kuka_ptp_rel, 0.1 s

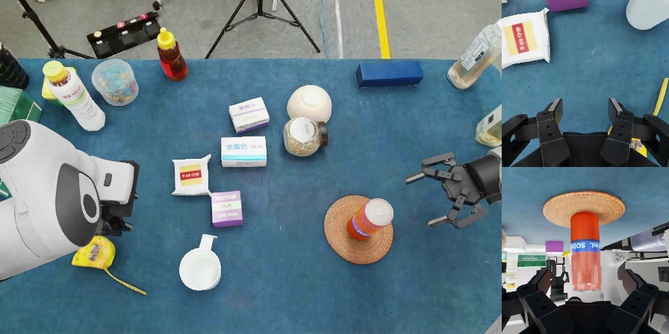R joints -7 34 -31 -118 42 77 -35, 357 -341 122, -30 88 -36, -95 -32 3, 85. L joints 7 -15 -5 -169 -23 152 68, 327 248 104, 1 -16 -99, -100 2 -1, 55. Camera 134 -4 831, 38 1 -93, 3 -100 0

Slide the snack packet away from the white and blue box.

R: GRIP(85.0)
L: PTP_REL {A1 -0.17, A2 0.95, A3 -0.92, A4 0.97, A5 1.16, A6 0.18, A7 -1.90}
L: GRIP(55.0)
